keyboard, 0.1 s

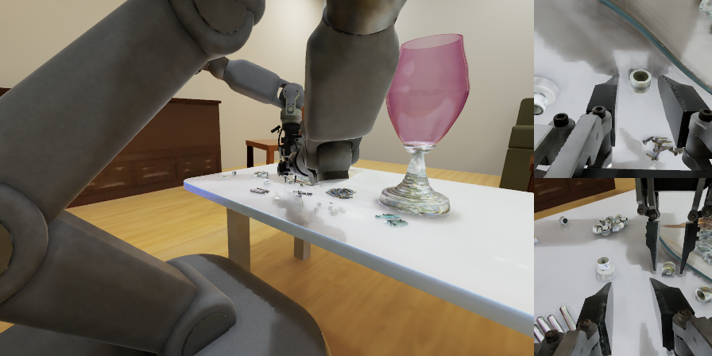R 52 160 740, -23 34 91, 97 0 24, 30. L 80 203 829, -4 93 -36, 99 0 -12, 30. Camera 217, 0 23 97, 100 0 0

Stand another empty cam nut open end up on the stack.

R> x2 L> x5
